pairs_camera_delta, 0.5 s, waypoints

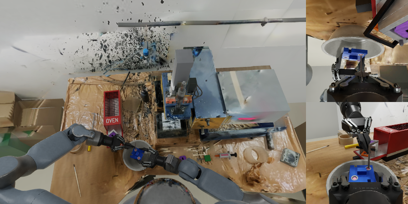R -82 284 1114, -85 -11 51, 38 -81 45, 60. L -101 240 1083, 90 29 34, 11 -88 47, 4. Camera 1187, 1 -47 -88

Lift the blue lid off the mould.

R: position x=+0 y=+0 z=+0 grip=-42 | L: position x=+0 y=+5 z=+8 rotation rx=+0.0 ry=-0.1 rz=+0.1 grip=-4
